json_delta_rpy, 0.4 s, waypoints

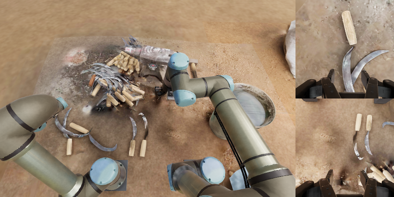R 363 -52 464, 10 7 -99, 1 100 7, 58. L 372 761 158, 19 8 -98, 64 -77 6, 58. Camera -87 48 1197, 52 0 -86, -1 -100 0

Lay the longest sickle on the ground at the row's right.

{"right": {"grip": 0.67}, "left": {"position": {"x": 13.6, "y": 2.1, "z": -112.5}, "rotation": {"roll": -0.1, "pitch": 0.1, "yaw": 0.6}}}
